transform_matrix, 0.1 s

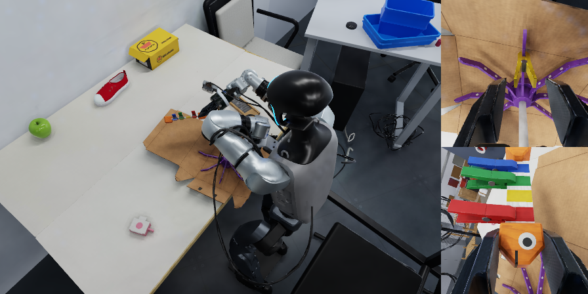R 367 -10 149, 29 90 -32, 39 -42 -82, 34. L 159 -17 80, 11 5 -99, -42 91 0, 37. Camera -145 516 958, 37 -46 -81, -78 -63 0
right matrix: 0.873 0.391 0.291 0.367 -0.113 -0.419 0.901 -0.010 0.474 -0.820 -0.321 0.149; gripper: 0.034
left matrix: -0.902 -0.418 0.108 0.159 -0.414 0.909 0.055 -0.017 -0.121 0.005 -0.993 0.080; gripper: 0.037

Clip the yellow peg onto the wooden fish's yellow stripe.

right matrix: 0.873 0.392 0.292 0.367 -0.113 -0.420 0.900 -0.010 0.475 -0.819 -0.322 0.149; gripper: 0.020
left matrix: -0.898 -0.423 0.119 0.161 -0.419 0.906 0.055 -0.016 -0.131 -0.001 -0.991 0.066; gripper: 0.038
